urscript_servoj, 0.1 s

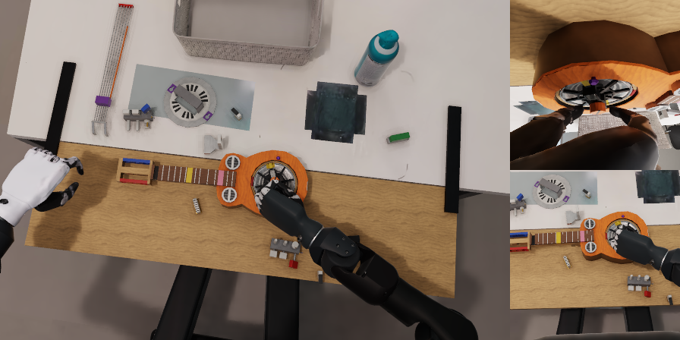R joints -47 -42 62 -7 -96 -9 0, 467 -58 68, 70 9 -70, -6 100 7, 31, tips -16 93 168, -16 147 178, -33 104 137, -39 104 115, -53 104 115. L joints -17 55 5 -21 23 4 -45, 405 331 175, 5 -52 -85, 91 -33 25, 21, tips 42 109 147, 41 159 145, 50 116 106, 63 116 91, 86 113 82. Camera 297 -33 1038, 20 3 -98, 14 -99 0
servoj([-0.8278, -0.7289, 1.0874, -0.1232, -1.6708, -0.1608, 0.0044]) # right
rq_move(137) # right
set_thumb([-0.016, 0.093, 0.168]) # right
set_index([-0.016, 0.147, 0.178]) # right
set_middle([-0.033, 0.104, 0.137]) # right
set_ring([-0.039, 0.104, 0.115]) # right
set_little([-0.053, 0.104, 0.115]) # right
servoj([-0.3033, 0.9655, 0.0895, -0.3613, 0.3981, 0.0782, -0.7872]) # left
rq_move(165) # left
set_thumb([0.042, 0.109, 0.147]) # left
set_index([0.041, 0.159, 0.145]) # left
set_middle([0.050, 0.116, 0.106]) # left
set_ring([0.063, 0.116, 0.091]) # left
set_little([0.086, 0.113, 0.082]) # left

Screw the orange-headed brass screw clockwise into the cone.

servoj([-0.8986, -0.7332, 1.1538, -0.1238, -1.6490, -0.1636, 0.0164]) # right
rq_move(116) # right
set_thumb([-0.016, 0.094, 0.168]) # right
rq_move(160) # left
set_thumb([0.042, 0.110, 0.147]) # left
